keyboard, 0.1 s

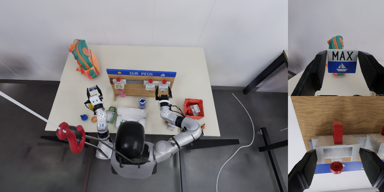R 126 853 494, -1 1 100, -100 -2 -1, 63. L -297 811 466, -37 -23 90, 92 0 38, 47. Camera 1069, 1 89 46, 100 -1 0

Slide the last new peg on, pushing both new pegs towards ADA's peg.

R> a3 w1 x1 L> x45
